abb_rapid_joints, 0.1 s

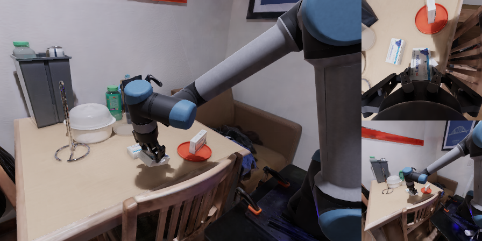R joints -154 -70 111 -135 -111 106, 476 287 95, 22 -29 -93, -97 -19 -17, 59. Camera -61 643 526, 67 -61 -41, -65 -76 6
MoveAbsJ [-153.5,-70.4,111.4,-134.8,-111.2,106.1], vmax, fine, tool0;
g_MoveTo 59.1;

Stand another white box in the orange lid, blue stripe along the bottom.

MoveAbsJ [-164.4,-78.2,119.2,-142.8,-91.6,108.6], vmax, fine, tool0;
g_MoveTo 59.0;
